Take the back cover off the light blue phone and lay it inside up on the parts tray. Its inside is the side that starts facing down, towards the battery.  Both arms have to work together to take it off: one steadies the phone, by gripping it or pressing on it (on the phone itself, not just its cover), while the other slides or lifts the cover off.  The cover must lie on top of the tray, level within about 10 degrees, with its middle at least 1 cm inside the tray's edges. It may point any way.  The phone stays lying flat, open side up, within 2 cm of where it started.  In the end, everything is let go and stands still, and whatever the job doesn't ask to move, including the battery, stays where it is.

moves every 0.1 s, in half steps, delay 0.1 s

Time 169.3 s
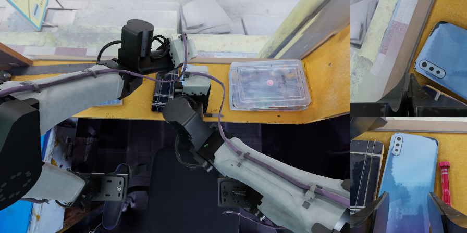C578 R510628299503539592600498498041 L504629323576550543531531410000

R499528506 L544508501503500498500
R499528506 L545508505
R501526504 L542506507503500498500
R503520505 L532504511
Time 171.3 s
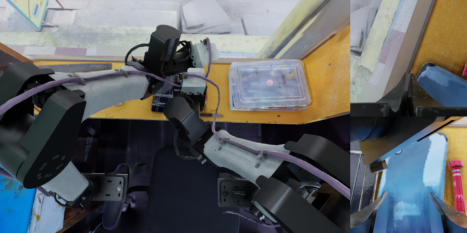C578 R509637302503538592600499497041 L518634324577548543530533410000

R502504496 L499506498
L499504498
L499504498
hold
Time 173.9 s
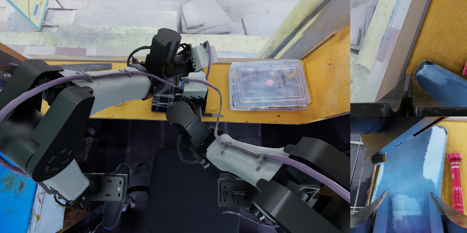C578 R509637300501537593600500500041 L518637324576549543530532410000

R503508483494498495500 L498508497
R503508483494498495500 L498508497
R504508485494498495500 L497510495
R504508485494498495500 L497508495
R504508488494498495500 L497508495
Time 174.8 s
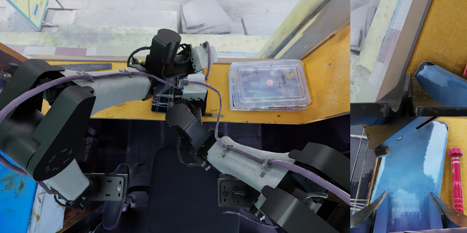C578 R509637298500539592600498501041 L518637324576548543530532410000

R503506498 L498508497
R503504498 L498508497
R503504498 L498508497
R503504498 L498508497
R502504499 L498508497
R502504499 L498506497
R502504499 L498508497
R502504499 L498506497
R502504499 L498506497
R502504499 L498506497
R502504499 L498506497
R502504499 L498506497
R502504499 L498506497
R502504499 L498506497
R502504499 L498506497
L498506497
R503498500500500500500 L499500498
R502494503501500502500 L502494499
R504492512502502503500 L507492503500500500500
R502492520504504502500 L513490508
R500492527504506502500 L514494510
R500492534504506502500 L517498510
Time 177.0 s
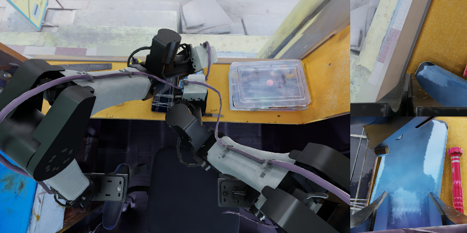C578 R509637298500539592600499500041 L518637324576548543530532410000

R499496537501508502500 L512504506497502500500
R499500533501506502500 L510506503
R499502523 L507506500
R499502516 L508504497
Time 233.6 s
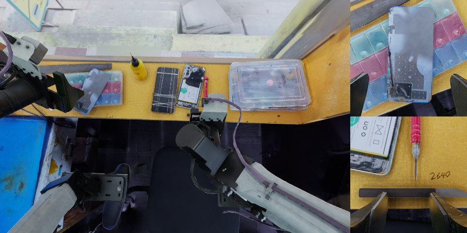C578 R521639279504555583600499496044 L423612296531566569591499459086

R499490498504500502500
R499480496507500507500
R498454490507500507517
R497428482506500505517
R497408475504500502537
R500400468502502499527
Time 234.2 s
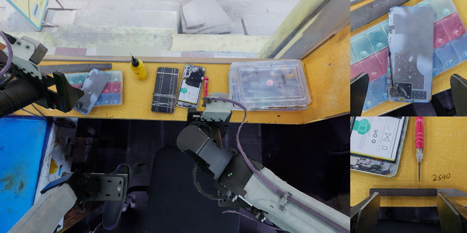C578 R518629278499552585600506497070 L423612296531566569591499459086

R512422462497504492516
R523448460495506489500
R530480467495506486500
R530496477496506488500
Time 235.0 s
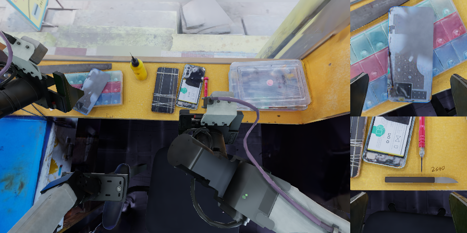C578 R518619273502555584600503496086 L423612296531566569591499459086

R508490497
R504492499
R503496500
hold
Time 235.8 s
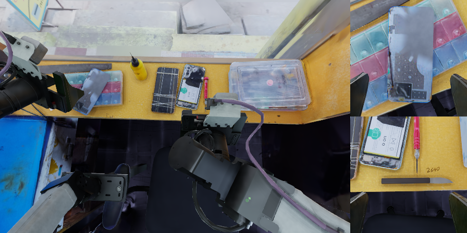C578 R519617273503553585600502495086 L423612296531566569591499459086

hold
hold
hold
hold
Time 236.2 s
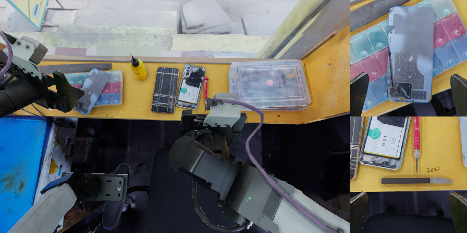C578 R519617273503553585600502495086 L423612296531566569591499459086

hold
hold
hold
hold
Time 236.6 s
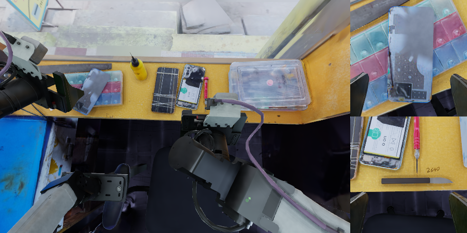C578 R519617273503553585600502495086 L423612296531566569591499459086

done
